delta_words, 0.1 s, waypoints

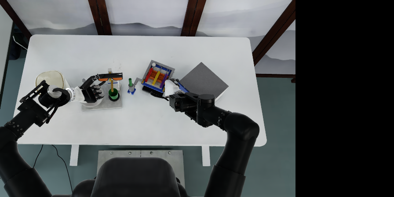R 169 1055 436, 53 85 6, -78 45 43, 22, tips -55 126 176, -62 174 194, -61 125 142, -81 131 131, -100 135 121. L -186 976 468, 59 1 81, 0 100 -1, 57, tips 44 100 194, 50 181 207, 49 121 147, 71 121 140, 92 120 134. Camera 1165, 1 93 36, 100 -1 0

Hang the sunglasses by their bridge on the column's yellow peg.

R away 1 tipaway 0 open 4t500501500i500499500m500500500 L left 5 near 7 tipaway 0 open 7t500501500i500500500
